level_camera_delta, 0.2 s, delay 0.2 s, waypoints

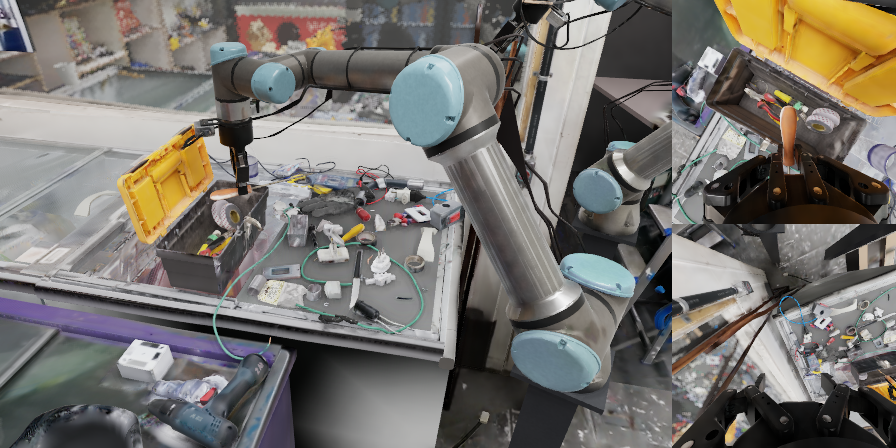R 412 290 1292, -42 87 27, -56 -1 -83, 88. L -223 531 1006, -1 100 -1, -30 1 95, 23. Camera 708, 0 53 85, 100 0 0

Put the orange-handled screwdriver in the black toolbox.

L456506452500438501477
